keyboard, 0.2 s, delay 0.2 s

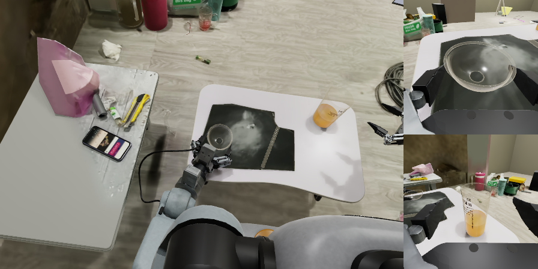R 581 745 483, -74 6 68, 68 0 74, 92. L 107 897 458, 45 25 86, 88 0 -47, 89. Camera 923, 5 88 47, 100 -5 0

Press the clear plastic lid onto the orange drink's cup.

L> x9
